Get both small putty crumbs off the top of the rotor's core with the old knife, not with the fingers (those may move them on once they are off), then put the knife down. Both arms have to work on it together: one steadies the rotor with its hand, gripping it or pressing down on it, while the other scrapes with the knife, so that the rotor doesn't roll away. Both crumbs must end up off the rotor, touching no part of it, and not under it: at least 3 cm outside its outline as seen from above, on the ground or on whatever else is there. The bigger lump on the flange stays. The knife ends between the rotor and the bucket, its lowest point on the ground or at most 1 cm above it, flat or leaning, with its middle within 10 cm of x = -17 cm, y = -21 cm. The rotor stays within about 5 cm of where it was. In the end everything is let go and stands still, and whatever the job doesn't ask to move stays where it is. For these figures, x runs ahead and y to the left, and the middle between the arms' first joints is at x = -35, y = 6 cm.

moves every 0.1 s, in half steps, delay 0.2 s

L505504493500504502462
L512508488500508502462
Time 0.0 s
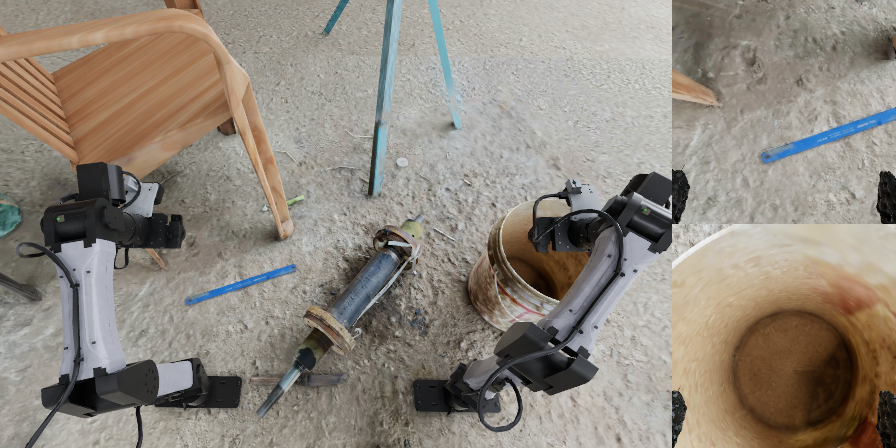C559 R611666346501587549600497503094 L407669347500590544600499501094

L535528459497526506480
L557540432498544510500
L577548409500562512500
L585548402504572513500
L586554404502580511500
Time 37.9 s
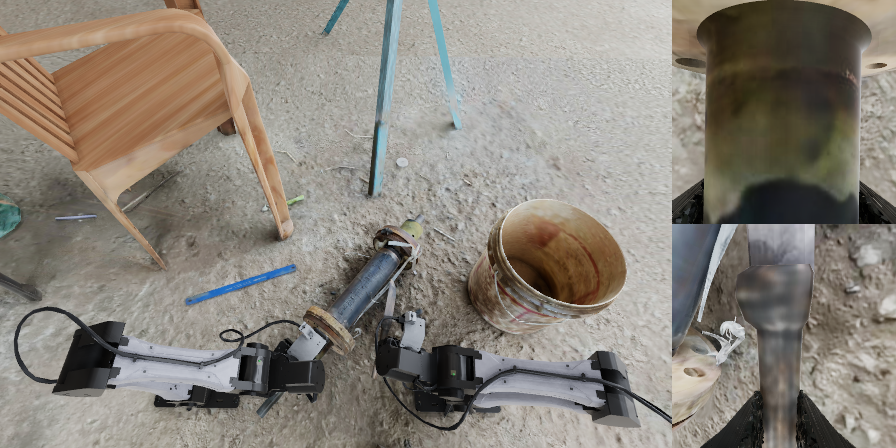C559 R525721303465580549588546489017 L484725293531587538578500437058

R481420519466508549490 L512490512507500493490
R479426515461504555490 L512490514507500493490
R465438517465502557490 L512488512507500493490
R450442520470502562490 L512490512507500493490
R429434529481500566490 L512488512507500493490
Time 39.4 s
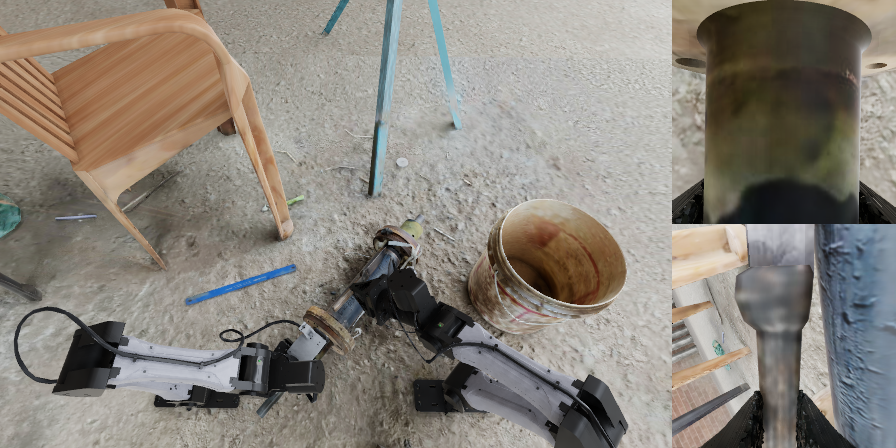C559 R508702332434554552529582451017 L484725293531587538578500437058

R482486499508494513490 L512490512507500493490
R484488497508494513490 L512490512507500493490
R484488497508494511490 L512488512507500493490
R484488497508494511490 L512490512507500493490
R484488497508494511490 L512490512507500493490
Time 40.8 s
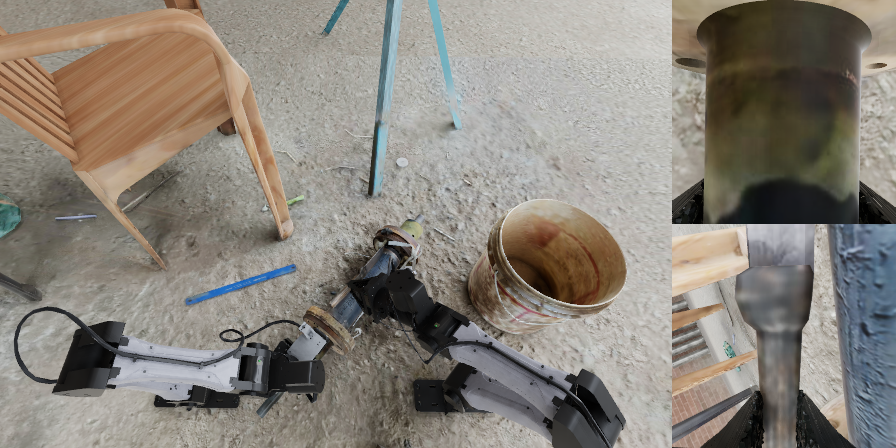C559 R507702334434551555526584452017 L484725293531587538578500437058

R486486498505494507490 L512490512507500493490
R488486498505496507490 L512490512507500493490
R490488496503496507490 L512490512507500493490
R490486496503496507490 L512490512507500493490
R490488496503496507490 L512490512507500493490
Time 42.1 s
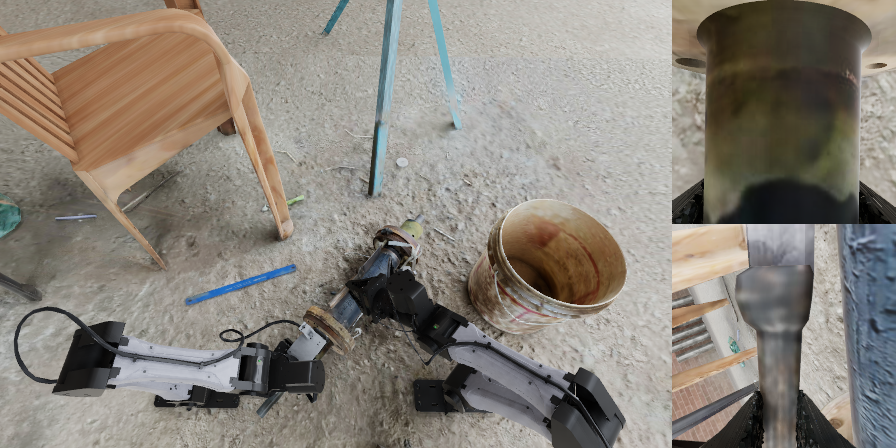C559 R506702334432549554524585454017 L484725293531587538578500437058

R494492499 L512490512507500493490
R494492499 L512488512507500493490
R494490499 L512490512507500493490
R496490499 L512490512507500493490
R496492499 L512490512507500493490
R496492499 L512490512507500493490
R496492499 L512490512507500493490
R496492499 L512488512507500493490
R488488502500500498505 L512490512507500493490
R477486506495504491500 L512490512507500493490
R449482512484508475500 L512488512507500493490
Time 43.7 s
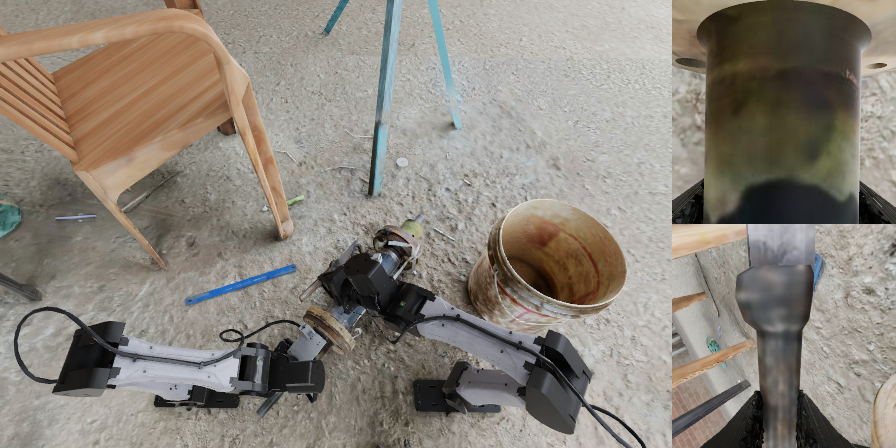C559 R488696336437562547535576446017 L484725293531587538578500437058

R501598482438518417500 L512490512507500493490
R514612476439518415500 L512490512507500493490
R529626468440516418500 L512490512507500493490
R541628462442512420500 L512490512507500493490
R558610469446510431500 L512488512507500493490
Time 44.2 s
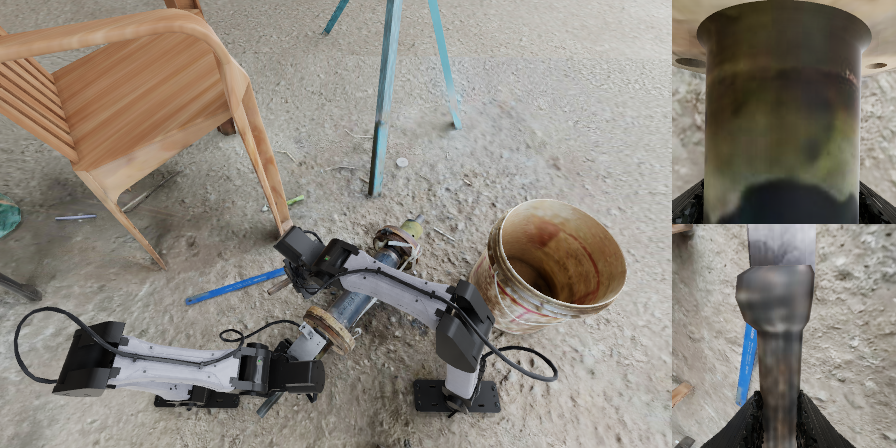C559 R472708341467591525552540424017 L484725293531587538578499437058

R567592476451508439500 L512490512507500493490
R578566482460506449500 L512490512507500493490
R579550488465506456500 L512488512507500493490
R581536489470506463500 L512488512507500493490
R575530488473504465500 L512490512507500493490
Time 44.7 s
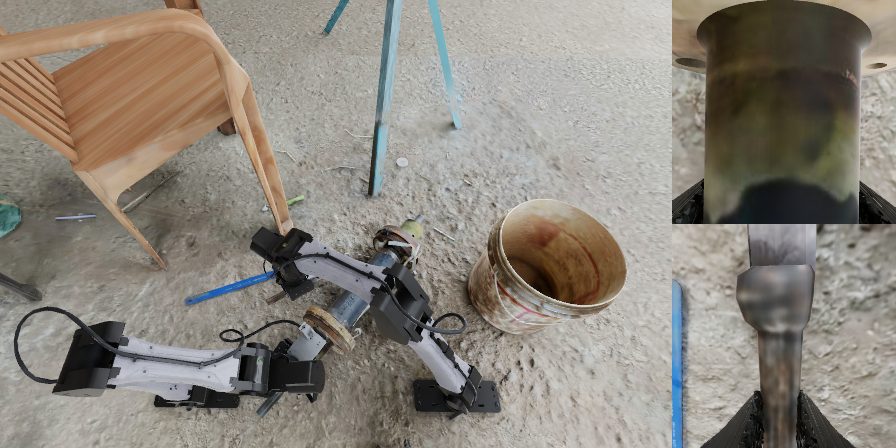C559 R471729341493600504555508417017 L484725293531587538578499437058

R570524481472500471500 L512490512507500493490
R564522480471500477500 L512488512507500493490
R560520477472500483500 L512488512507500493490
R558520477472500485500 L512490512507500493490
R557524473474500486500 L512490512507500493490
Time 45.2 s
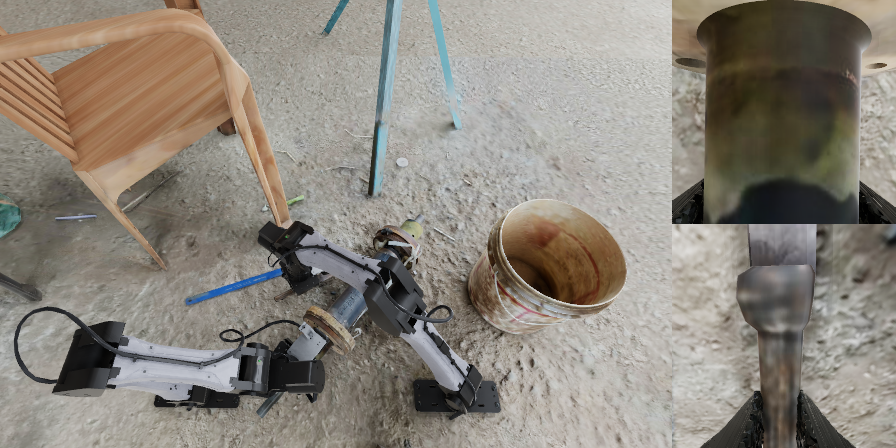C559 R475733344498600498554499416017 L484725293531587538578499437058

R553522472476500486500 L512490512507500493490
R549516473478502486500 L512490512507500493490
R545506475480502487500 L512490512507500493490
R545504475482502485500 L512490512507500493490
R545504475482502485500 L512490512507500493490
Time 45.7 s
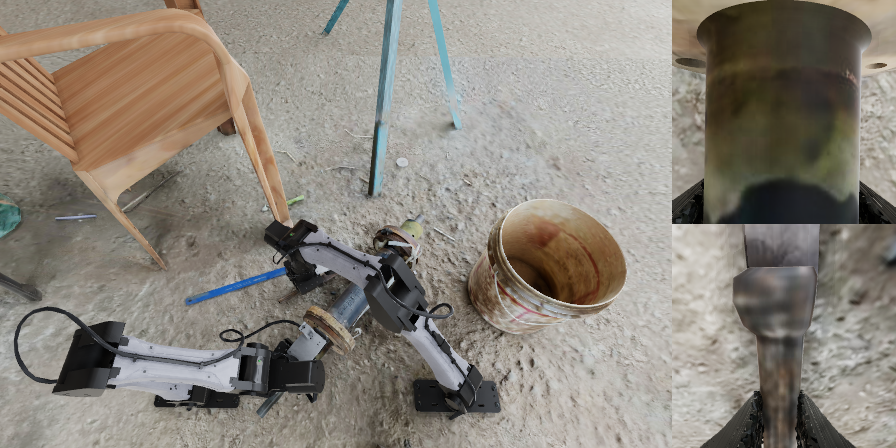C559 R477736344497600493555496416018 L484725293531587538578499437058

R545504475482502485500 L512490512507500493490
R545504475482502485500 L512490512507500493490
R545504475484502483500 L512490512507500493490
R545504475484502483500 L512490512507500493490
R543502474484502483500 L512490512507500493490
R540500476484502485500 L512490512507500493490
R540500476484502485500 L512490512507500493490
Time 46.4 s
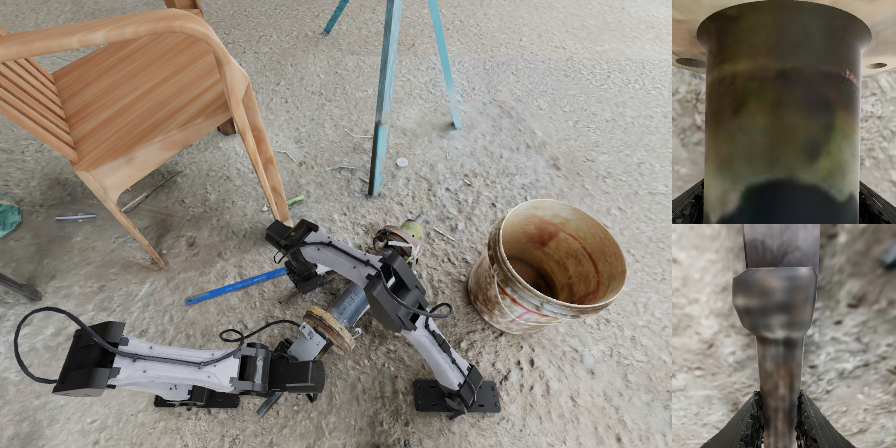C559 R477737344497600492555495416017 L484725293531587538578499437058

R540500476484502485500 L512490514507500493490
R540500476486502484500 L512490512507500493490
R540500476486502484500 L512490512507500493490
R538500476486502484500 L512488512507500493490
R539500474486502484500 L512490512507500493490
R539502474486502484500 L512490512507500493490
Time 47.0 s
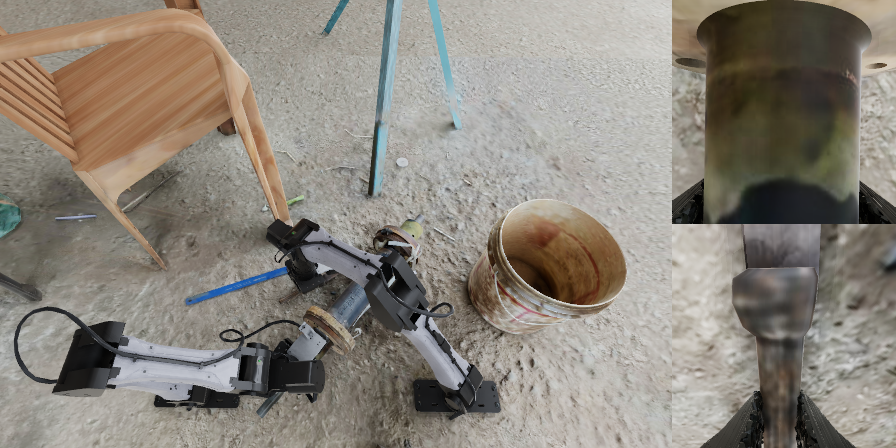C559 R477737344496600491555495416017 L484725293531587538578499437058

R539500474486502484500 L512490512507500493490
R539500474486502484500 L512490512507500493490
R500500500500500500500 L512490512507500493490
L512490512507500493490
L512490512507500493490
R505500497 L512490514507500493490
R509500493 L512490512507500493490
R511500494 L512490512507500493490
R511500494 L512490512507500493490
R516496490495500493500 L512490512507500493490
R520490489493502493500 L512490512507500493490
R536486488491504491500 L512490512507500493490
R553482486490506488500 L512490512507500493490
R571484489488506488500 L512490512507500493490
R579482490488506486500 L512490512507500493490
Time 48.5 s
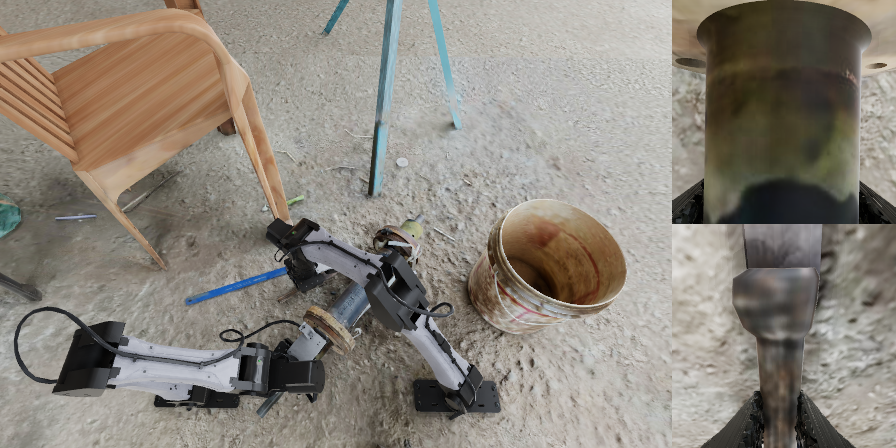C559 R477737345494599492554496416017 L484725293531587538578499437058

R575478498490506488500 L512490512507500493490
R568478503491504491500 L512490512507500493490
R561478502491502491500 L512490512507500493490
R554478503493502491500 L512488512507500493490
R543478497493500491500 L512490512507500493490
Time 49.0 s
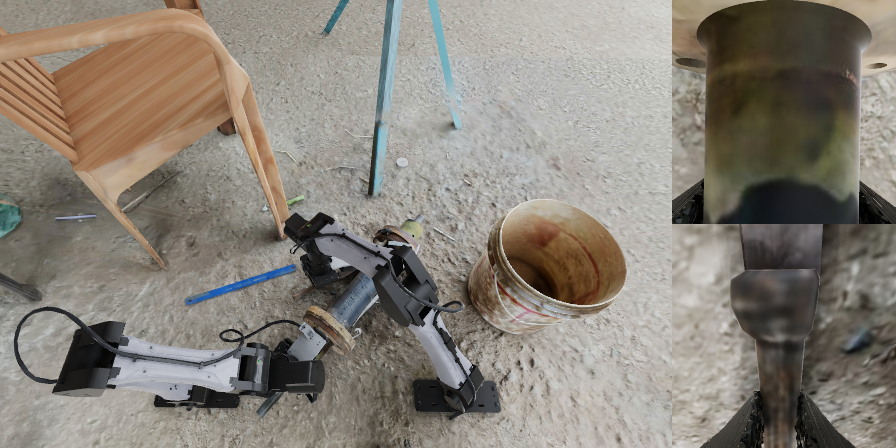C559 R488738348497599487549490413018 L484725293531587538578499437058

R536478490493498491500 L512490512507500493490
R531478483493498491500 L512490512507500493490
R527478480493498491500 L512490512507500493490
R526478478493498491500 L512488512507500493490
R526478478493498491500 L512490512507500493490
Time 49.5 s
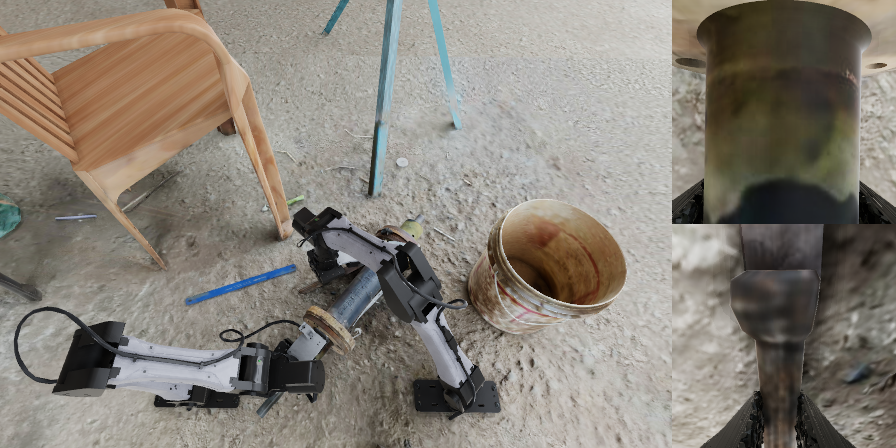C559 R491739351497599487548490413017 L484725293531587538578499437058

R526478478493498491500 L512490512507500493490
R526478478493498491500 L512490512507500493490
R526478478493498491500 L512488512507500493490
R526480480493500491500 L512490512507500493490
R523482481495500491500 L512490512507500493490
R518490487495500491500 L512490512507500493490
R516496488495500493500 L512488512507500493490
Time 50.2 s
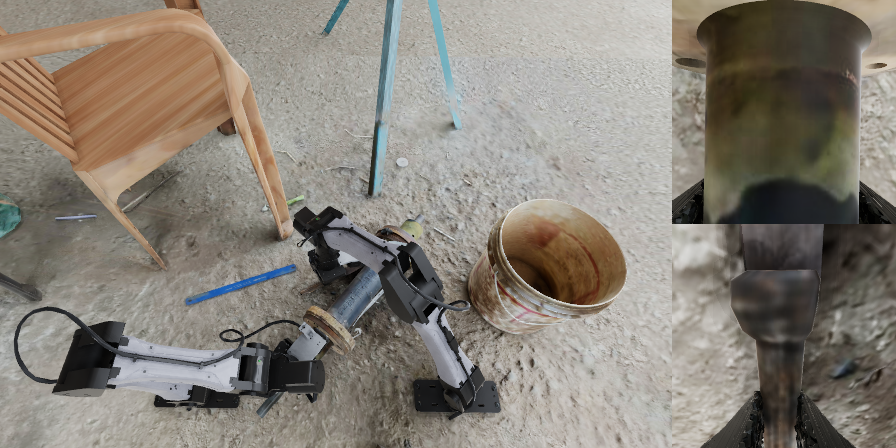C559 R492737350498599486549489413017 L484725293531587538578499437058

R514498490495500493500 L512490512507500493490
R511498492497500493500 L512490512507500493490
R511498492497500493500 L512490512507500493490
R511498492497500493500 L512490512507500493490
R511498492497500493500 L512490512507500493490
R511498492497500493500 L512490512507500493490
R509498493497500495500 L512490514507500493490
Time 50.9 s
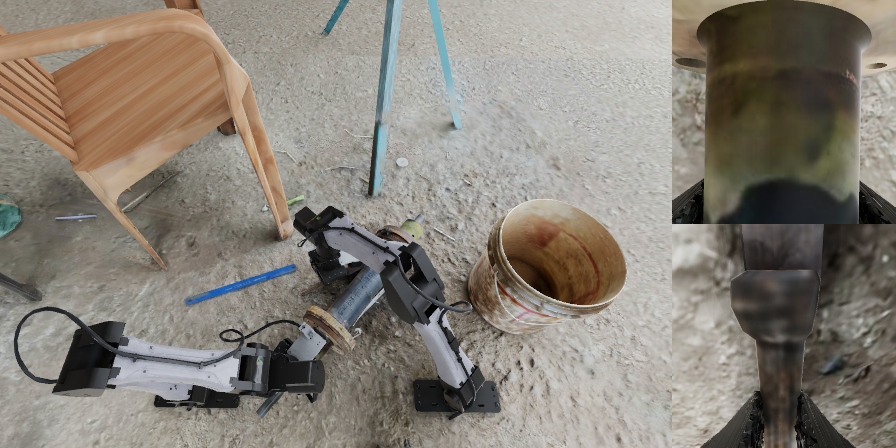C559 R492736349498599485549488414017 L484725293531587538578499437058

R507498497 L512490512507500493490
R504500499 L512490512507500493490
L512490512507500493490
L512490512507500493490
L512490512507500493490
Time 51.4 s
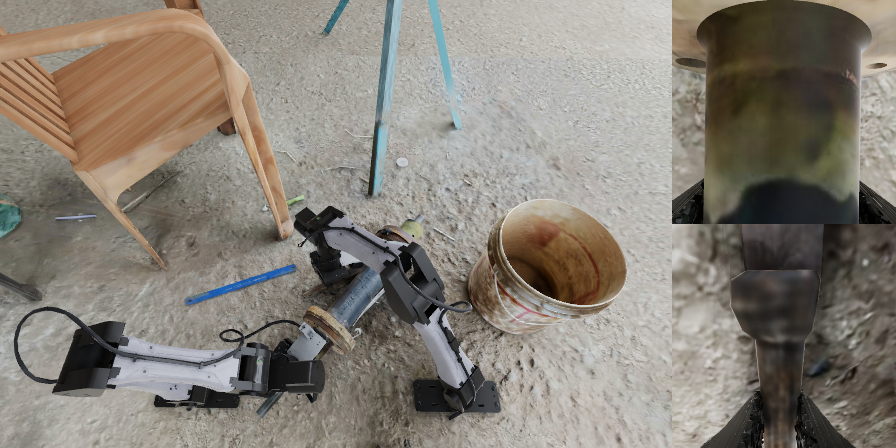C559 R494736348500599483549486414017 L484725293531587538578499437058

R502500502500502500490 L512490512507500493490
R502502502497502504490 L512490512507500493490
R503502505497502508490 L512490512507500493490
R503504507494502513490 L512488512507500493490
R501504508494500515490 L512490512507500493490
R494502509493500517490 L512490512507500493490
R490504511494498515490 L512490512507500493490
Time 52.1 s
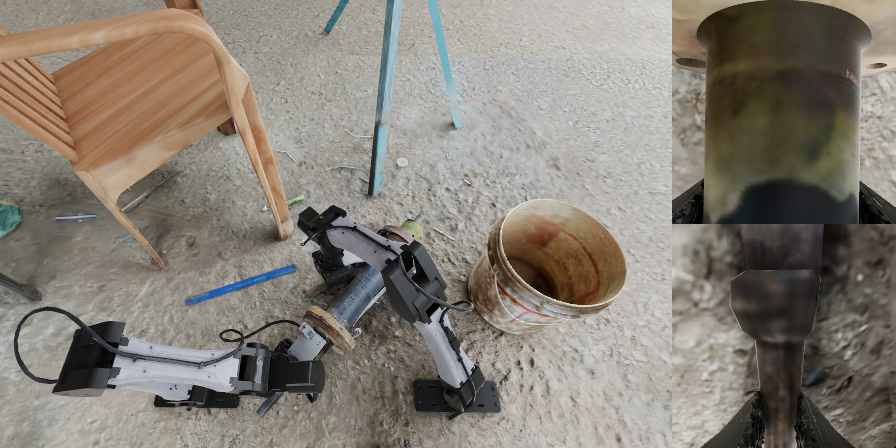C559 R495736348499598482549485414017 L484725293531587538578499437058

R488504512496498514490 L512488512507500493490
R486506514496492510490 L512490512507500493490
R481506515499488508490 L512490512507500493490
R479506519499482508490 L512490514507500493490
R481514515495480503490 L512490512507500493490
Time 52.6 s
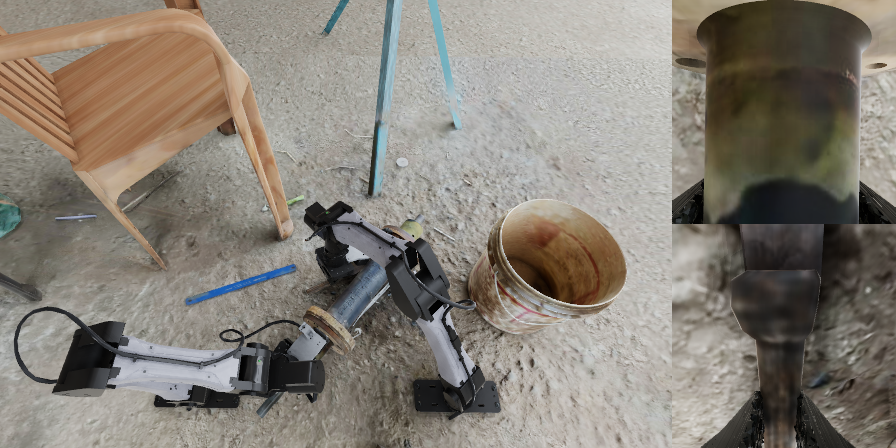C559 R495735350494598480551486415017 L484725293531587538578499437058

R486526510492476499490 L512490512507500493490
R491532507490472496490 L512490512507500493490
R493532503490470496490 L512490512507500493490
R495528503492466497490 L512490512507500493490
R495528503492464497490 L512490512507500493490
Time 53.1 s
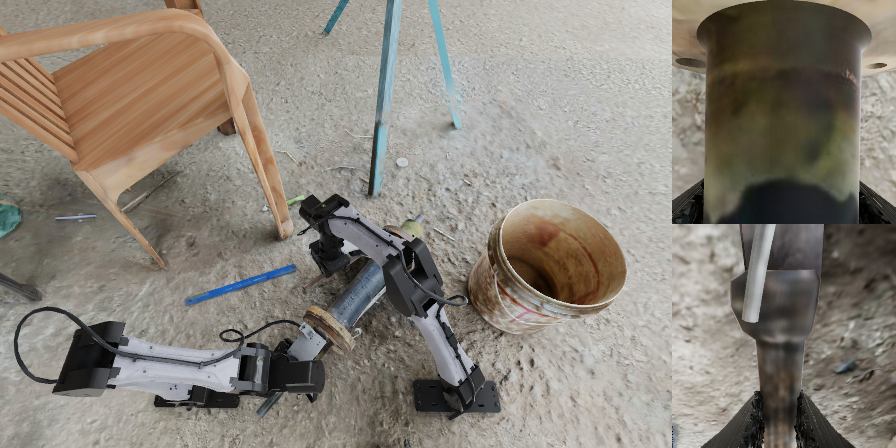C559 R492733354493598481563489423017 L484725293531587538578499437058

R495528503492464497490 L512488512507500493490
R497530504495466495490 L512488512507500493490
R498532502495468493490 L512490512507500493490
R499532504495472491490 L512488512507500493490
R497532506497474491490 L512488512507500493490
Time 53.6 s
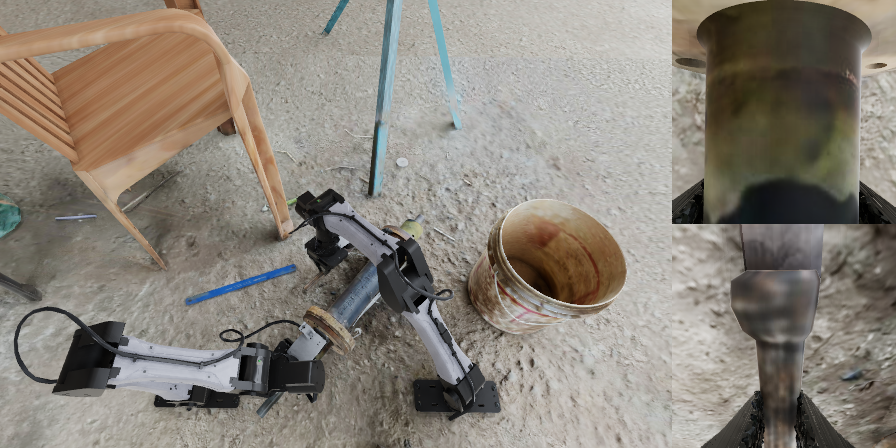C559 R490733355495598479577490437017 L484725293531587538578499437058

R500532502498482489490 L512490512507500493490
R500532498498486489490 L512490512507500493490
R501532496498490489490 L512490512507500493490
R497534495497494491490 L512490514507500493490
R495534495497494493490 L512490512507500493490
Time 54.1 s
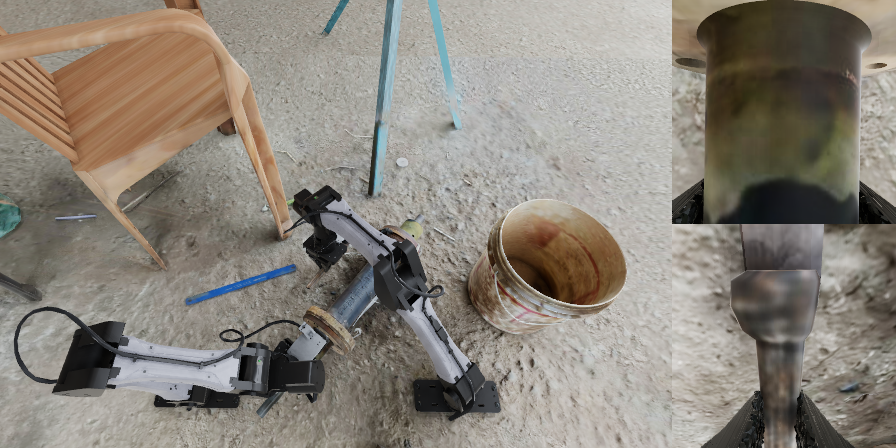C559 R490732357499598480583490445017 L484725293531587538578499437058

R495534495497496493490 L512490512507500493490
R495536495497496493490 L512490512507500493490
R495536495497496493490 L512488512507500493490
R493534495497496493490 L512490512507500493490
R493536495497496493490 L512490512507500493490
R493534495497496495490 L512490512507500493490
R493534495497496495490 L512490512507500493490
R493536495497498495490 L512490514507500493490
R493534495497498495490 L512490512507500493490
R493534495497498495490 L512488512507500493490
R499514496497508495490 L512490512507500493490
R505492495499518496490 L512490512507500493490
R506498489493540491490 L512488512507500493490
R507504483490558486490 L512488512507500493490
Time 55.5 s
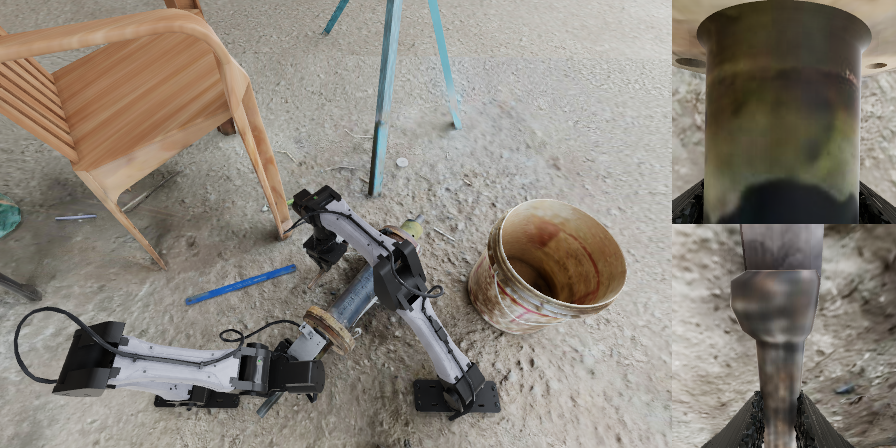C559 R490732357500598480583489446017 L484725293531587538578499437058

R503506478486572484490 L512490512507500493490
R500506476484578483490 L512488512507500493490
R500506478484572485490 L512490512507500493490
R502510476484564485490 L512490512507500493490
R508514475484546487490 L512490512507500493490
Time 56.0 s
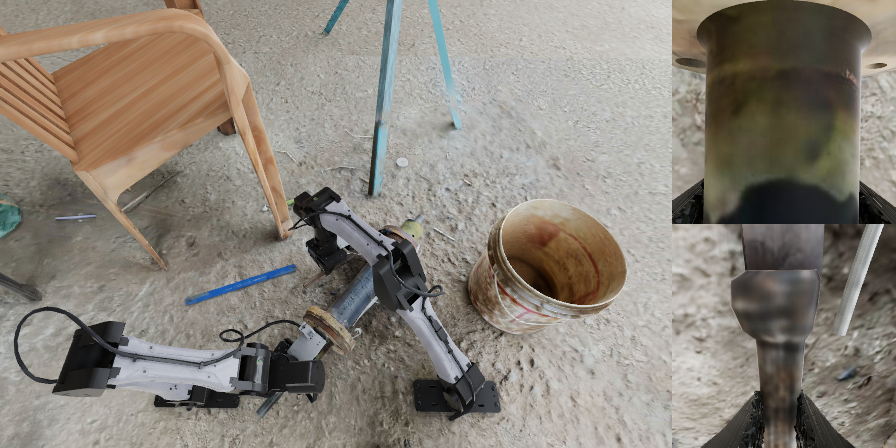C559 R492734355502597476561480423017 L484725293531587538578499437058

R512516474483530489490 L512490512507500493490
R512514476485518492490 L512490512507500493490
R510512477487512492490 L512490512507500493490
R502504486492510497490 L512488512507500493490
R499498492494508499490 L512490512507500493490
